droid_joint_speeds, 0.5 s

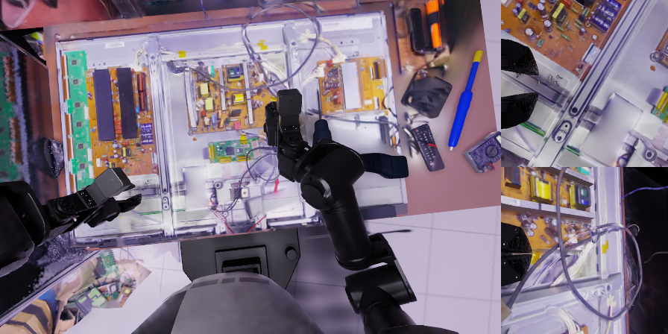R joints 2 -14 13 -120 -43 60 -39, 462 -163 37, 68 0 -74, 0 -100 -1, 0. L joints -40 79 -65 -138 65 65 4, 256 250 53, 12 -20 -97, -87 -50 0, 23. Camera 273 -61 760, 2 -2 -100, -11 -99 2

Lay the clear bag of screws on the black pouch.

[0.27, -0.13, 0.05, -0.18, -0.03, -0.17, -0.05, 1.00, 0.00, 0.00, 0.00, 0.00, 0.00, 0.00, 0.00, 0.76]
